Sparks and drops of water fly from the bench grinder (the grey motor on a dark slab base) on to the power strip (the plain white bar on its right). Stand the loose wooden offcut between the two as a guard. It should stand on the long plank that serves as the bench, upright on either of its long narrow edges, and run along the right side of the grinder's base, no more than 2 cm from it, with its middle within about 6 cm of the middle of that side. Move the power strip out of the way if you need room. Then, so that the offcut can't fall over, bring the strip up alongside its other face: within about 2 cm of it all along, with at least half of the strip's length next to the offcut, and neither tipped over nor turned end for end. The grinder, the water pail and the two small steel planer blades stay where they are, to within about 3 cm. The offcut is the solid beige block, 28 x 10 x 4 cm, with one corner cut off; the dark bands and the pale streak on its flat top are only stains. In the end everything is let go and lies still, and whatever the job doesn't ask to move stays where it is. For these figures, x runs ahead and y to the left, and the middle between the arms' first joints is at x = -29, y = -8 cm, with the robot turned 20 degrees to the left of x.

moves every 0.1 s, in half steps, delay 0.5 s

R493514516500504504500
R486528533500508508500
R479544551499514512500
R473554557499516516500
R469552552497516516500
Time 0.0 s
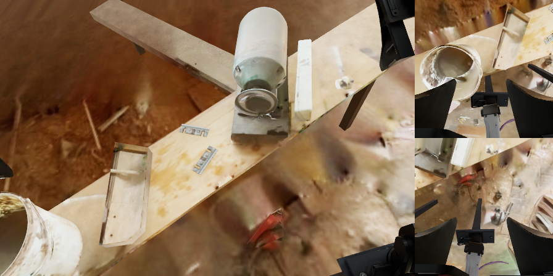C559 R569594335490589545598500522087 L397589290488587547597500526087

R465550552497516518500
R463550556497516520500
R463554556497516520500
R461556556497516522500
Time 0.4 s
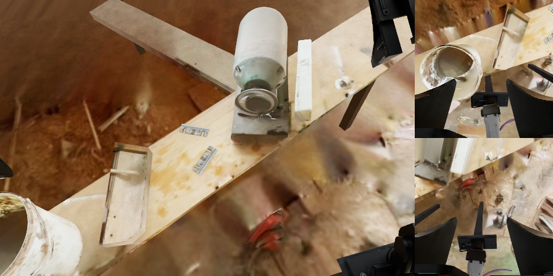C559 R568598342490588547598502518087 L397589290488587547597500526087

R459556556497516522500
R459554554497516522500
R459554554497516522500
R459556556497518522500
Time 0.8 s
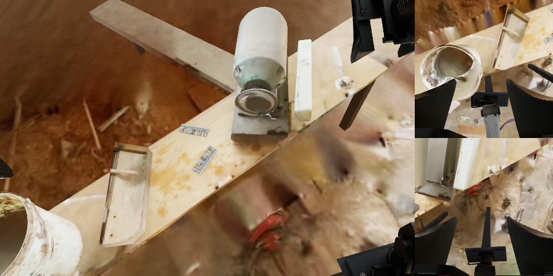C559 R564608353488587549599509508087 L397589290488587547597500526087

R461554554497516522500
R459558550495514520500
R459562548495514518500
R462558542495512516500
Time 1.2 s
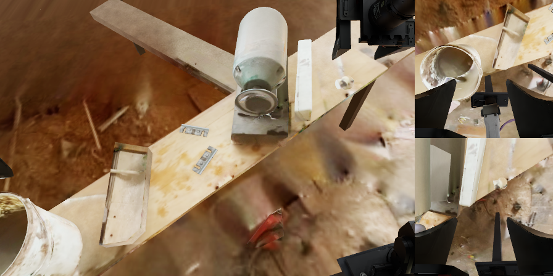C559 R560617364485585551598518499087 L397589290488587547597500526087

R460564538495510514500
R460566536497506512500
R464558526495504510500
R469556516494502508500
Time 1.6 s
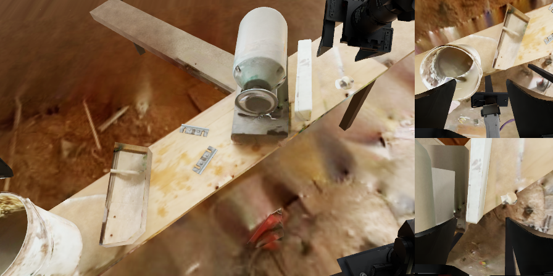C559 R556626374483583553596525491087 L397589290488587547597500526087

R471548516498502506500
R473544515
R475542509
R482534507
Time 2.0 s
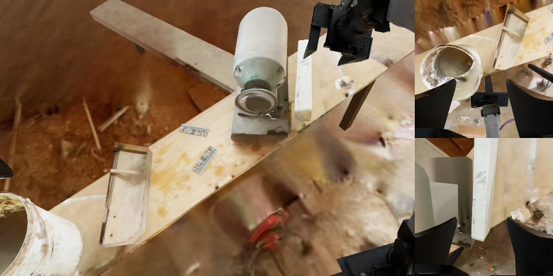C559 R552635380481583553595529487087 L397589290488587547597500526087

R484528507
R486526507
R486526505
R486526505
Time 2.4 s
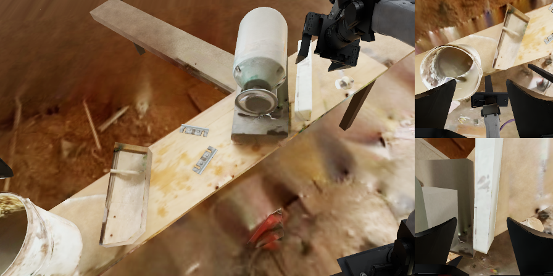C559 R548643383480582553594531486087 L397589290488587547597500526087

R486526505
R486524505
R488518503
R490514501
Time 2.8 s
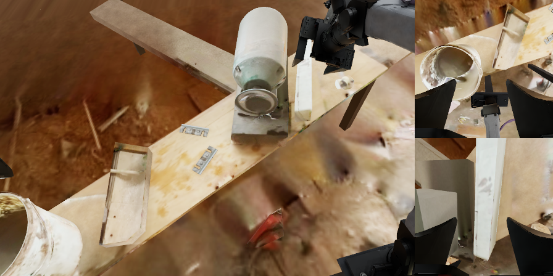C559 R547645384480582553594532486087 L397589290488587547597500526087

R490510499
R492510500
R494510500
R496508500
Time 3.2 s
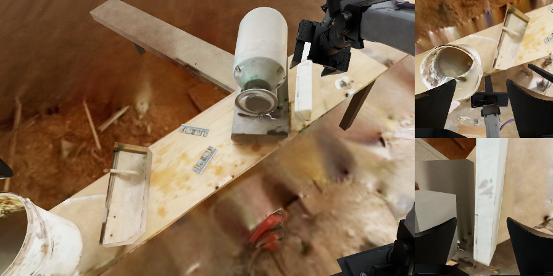C559 R546648385479583552594532486087 L397589290488587547597500526087

R496508500
R496506500
R496506500
R496506500
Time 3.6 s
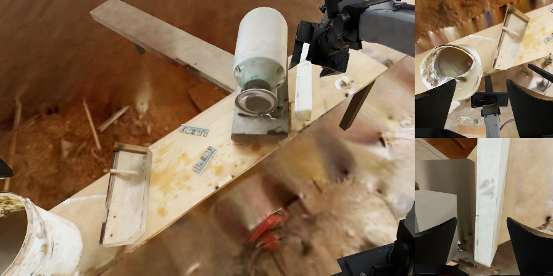C559 R545648385479583552594532486087 L397589290488587547597500526087

R496506500
R496506500
R496506500
R496504500
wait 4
R500514502
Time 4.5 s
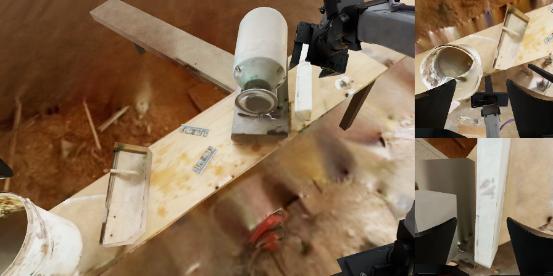C559 R545649385479583552594532486087 L397589290488587547597500526087

R500528502
R500542498
R500544494
R498532496
R498522498
R498518500
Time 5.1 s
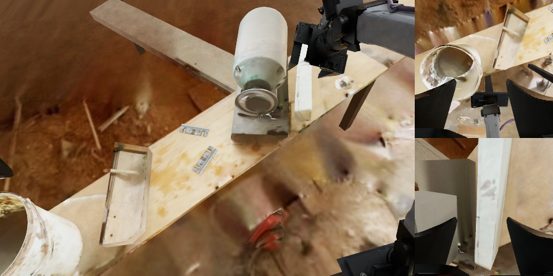C559 R544650386479582553594533486087 L397589290488587547597500526087

R500518498
R502520498
R502512498498500496487
R502504500498500492487
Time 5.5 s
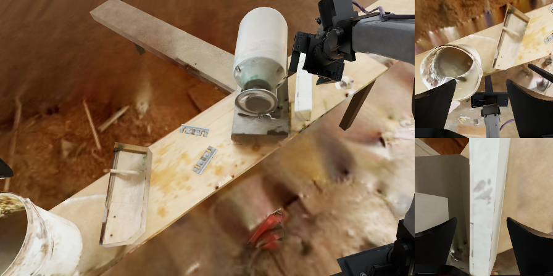C559 R544656385479583552594532486087 L397589290488587547597500526087

R502496502499498484475
R506492506497498478481
R512490509498498472460
R517492513498498468460
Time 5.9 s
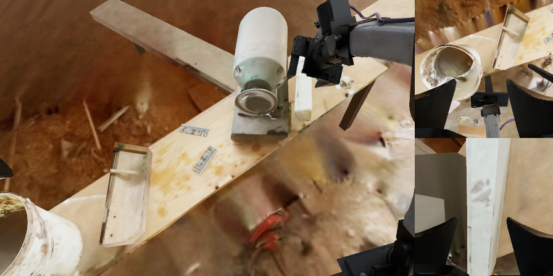C559 R544660385479583552594532486082 L397589290488587547597500526087

R517496513501500476460
R515498513503502484460
R515500513503502490460
R515498513503500490460
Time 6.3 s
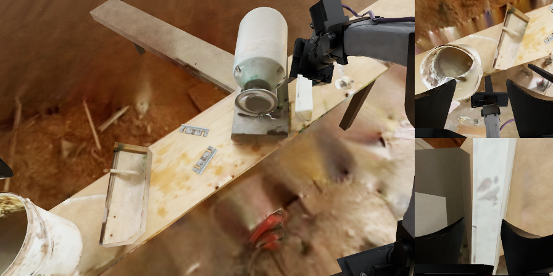C559 R542659384484585550596526487055 L397589290488587547597500526087

R515498513503500490490
R515500513503500490490
R515500513502500492490
R515500513500502492490
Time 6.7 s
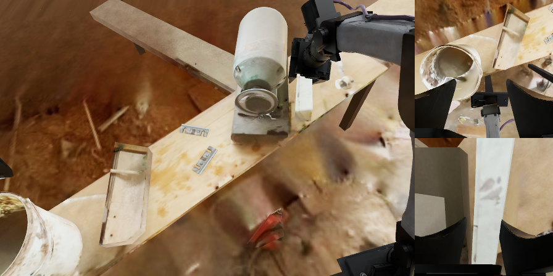C559 R542658384489586549597519488052 L397589290488587547597500526087

R534486510501502486490 L514514495494494498500
R549474511501504482490 L529526492490490495500
R568474508501504480490 L547542483482482493492
R580474506501504480460 L555546477480474493492
R582474509503506482460 L547534475486472495495
R590476509503508482460 L545532474486468497494
R590478507505506482490 L550536473484468497494
R574478506505504484490 L547536475484470497500
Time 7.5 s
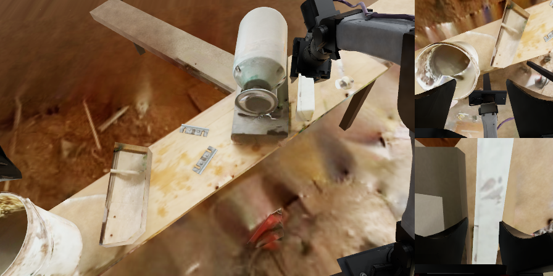C559 R544658384493588548598515488047 L401594289490591541596498527084

R562488501505502486490 L547540475484468495494
R560494501505502488490 L551542475482466495494
R558498499505502490490 L549538477484468495500
R554498499503502490490 L547544479484468495494
